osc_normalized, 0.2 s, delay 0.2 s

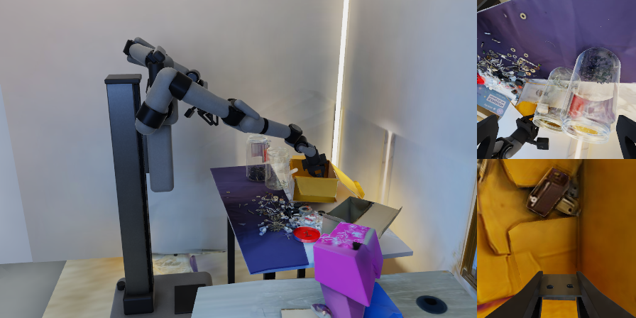R 645 -29 95, 38 16 -91, 92 -21 34, 24. L 219 261 269, 35 -40 -85, 33 90 -28, 89. Camera 72 -1744 826, 12 93 -34, 99 -13 0

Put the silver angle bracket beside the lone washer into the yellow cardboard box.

[0.047, -0.009, -0.068, 0.013, -0.051, -0.066, 0.15, 0.000, 0.000, 0.000, 0.000, 0.000, 0.000, -0.98]
